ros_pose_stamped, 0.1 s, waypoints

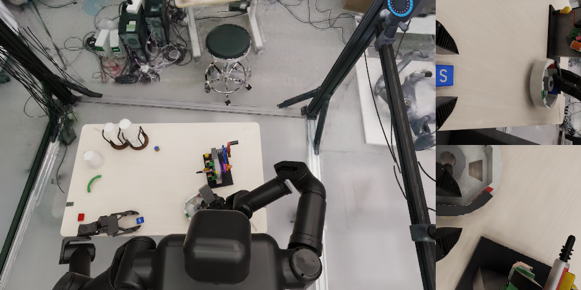R 275 49 22, 40 30 -86, 60 -80 0, 38. L 183 387 -2, 23 -84 -49, -96 -26 0, 51. Camera 48 -5 1288, 38 0 -93, 0 -100 -1
right_pose: {position: {x: 0.2746, y: 0.0486, z: 0.0215}, orientation: {x: -0.916, y: -0.304, z: -0.247, w: 0.082}}
right_gripper: {position: 0.0377}
left_pose: {position: {x: 0.1828, y: 0.3870, z: -0.0023}, orientation: {x: 0.686, y: -0.524, z: 0.402, w: 0.305}}
left_gripper: {position: 0.0513}

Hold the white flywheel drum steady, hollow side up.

right_pose: {position: {x: 0.2740, y: 0.0503, z: 0.0197}, orientation: {x: -0.918, y: -0.301, z: -0.246, w: 0.081}}
right_gripper: {position: 0.0371}
left_pose: {position: {x: 0.1831, y: 0.3838, z: -0.0033}, orientation: {x: 0.688, y: -0.521, z: 0.399, w: 0.308}}
left_gripper: {position: 0.0516}
